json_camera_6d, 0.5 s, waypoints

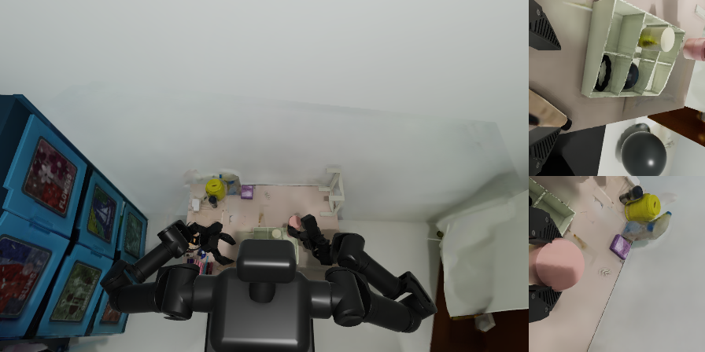R 134 211 1263, -36 -21 91, 87 -42 25, 43. L -143 365 1363, 68 50 53, -1 73 -68, 89. Camera 1464, 2 -47 -88
{"right": {"position": [0.134, 0.211, 1.263], "rotation": [-0.328, -0.882, -0.338, 0.873, -0.420, 0.248], "gripper": 0.043}, "left": {"position": [-0.143, 0.365, 1.363], "rotation": [0.731, -0.462, -0.503, -0.005, 0.733, -0.680], "gripper": 0.089}}

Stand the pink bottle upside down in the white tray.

{"right": {"position": [0.134, 0.220, 1.279], "rotation": [-0.338, -0.880, -0.335, 0.872, -0.426, 0.240], "gripper": 0.000}, "left": {"position": [-0.147, 0.399, 1.368], "rotation": [0.875, -0.107, -0.473, -0.203, 0.806, -0.557], "gripper": 0.089}}
